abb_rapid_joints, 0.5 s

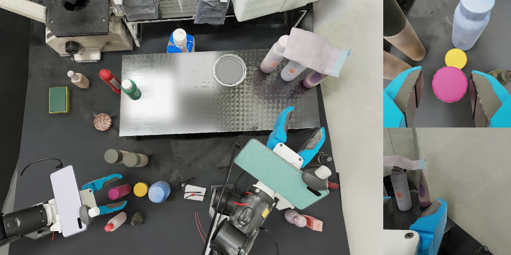R joints -26 17 -36 -26 38 162, 192 -464 297, 69 -67 -26, -70 -72 0, 74. L joints -67 39 -38 -6 55 146, 58 47 96, 13 -60 -79, -98 -21 -1, 64. Camera 120 -193 855, 15 0 -99, -10 -100 -1
T_ROB_R: MoveAbsJ [-25.7,16.5,-35.8,-25.9,38.4,161.6], vmax, fine, tool0;
T_ROB_R: g_MoveTo 73.5;
T_ROB_L: MoveAbsJ [-66.8,39.4,-38.2,-6.2,54.7,146.0], vmax, fine, tool0;
T_ROB_L: g_MoveTo 64.4;

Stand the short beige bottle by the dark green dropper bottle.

T_ROB_R: g_MoveTo 73.8;
T_ROB_L: MoveAbsJ [-62.6,31.9,-41.7,-8.8,61.2,145.2], vmax, fine, tool0;
T_ROB_L: g_MoveTo 64.3;
